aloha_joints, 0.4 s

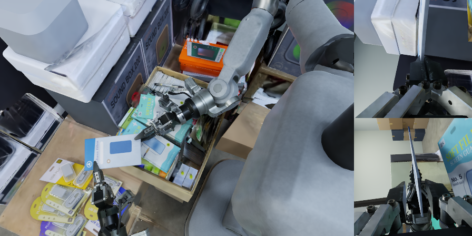R joints -155 -34 78 129 157 26 -28, 380 57 334, 53 84 -9, 1 -11 -99, 27. L joints 75 -25 -7 -110 43 -16 -32, 456 175 316, 73 -67 13, 4 -14 -99, 3. Camera 173 213 955, 20 -39 -90, -89 -46 0
[1.303, -0.433, -0.125, -1.923, 0.750, -0.277, -0.556, 0.03, -2.711, -0.598, 1.370, 2.246, 2.735, 0.456, -0.494, 0.31]

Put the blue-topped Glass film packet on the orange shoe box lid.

[1.302, -0.433, -0.125, -1.923, 0.750, -0.278, -0.556, 0.00, -2.750, -0.626, 1.424, 2.223, 2.738, 0.462, -0.469, 0.27]
